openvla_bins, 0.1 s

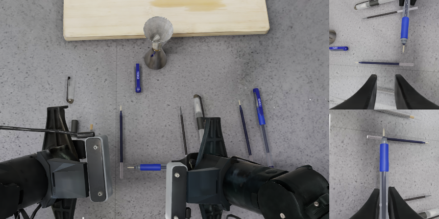R 24 89 655, -53 -3 85, 1 -100 -4, 9. L -99 70 617, 44 -9 89, 7 100 6, 17. Camera 718, 6 -30 -95

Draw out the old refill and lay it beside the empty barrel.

128 128 128 128 128 128 0 135 128 132 129 129 127 48
